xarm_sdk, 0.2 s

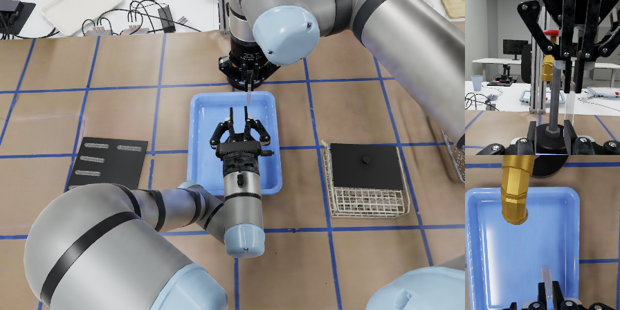R 604 -46 242, 0 0 -100, 1 -100 0, 10. L 556 -20 200, 100 1 -7, 1 -100 6, 31. Camera 176 -17 806, 41 2 -91, -2 -100 -3
right.set_servo_cartesian([603.6, -45.6, 242.2, -180.0, 0.0, 0.5])
right.set_gripper_position(100)
left.set_servo_cartesian([556.2, -20.2, 200.1, 140.0, -84.8, 40.6])
left.set_gripper_position(298)

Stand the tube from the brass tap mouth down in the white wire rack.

right.set_servo_cartesian([593.5, -93.4, 241.2, -180.0, 0.0, 1.0])
right.set_gripper_position(0)
left.set_servo_cartesian([543.3, 55.0, 191.6, 139.3, -63.7, 44.5])
left.set_gripper_position(294)
